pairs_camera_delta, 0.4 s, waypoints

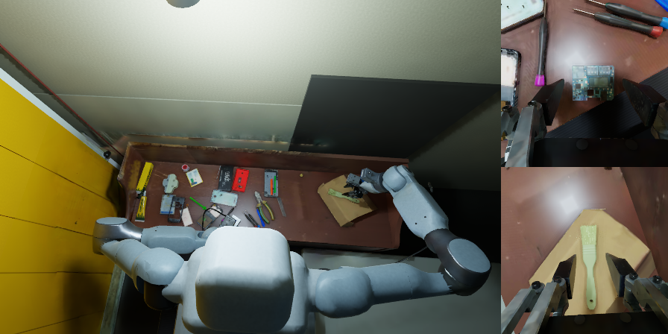R 432 109 1251, -33 22 92, 35 -87 34, 38. L -76 289 1283, 19 7 98, 83 51 -20, 69. Camera 1331, 0 -36 -93

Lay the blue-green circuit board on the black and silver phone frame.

R: position x=+0 y=+0 z=+0 rotation rx=+0.0 ry=+0.1 rz=-0.1 grip=+1 | L: position x=-1 y=+10 z=+20 rotation rx=-0.1 ry=-0.2 rz=-0.7 grip=+1
